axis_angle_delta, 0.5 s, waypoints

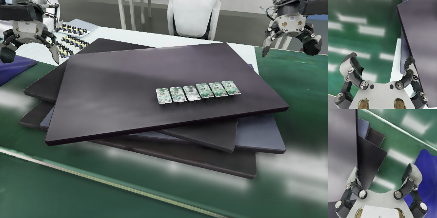R 607 -313 89, 66 22 -72, 42 -90 11, 120. L 371 358 96, 65 21 -73, 20 -98 -10, 120. Camera 955 150 364, -70 -19 -68, -27 96 1

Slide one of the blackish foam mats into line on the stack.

right position: 2.9 0.6 -0.2; rotation: -0.58 0.50 0.65 1.8
left position: 0.7 0.2 -0.9; rotation: 0.18 0.36 0.91 3.1
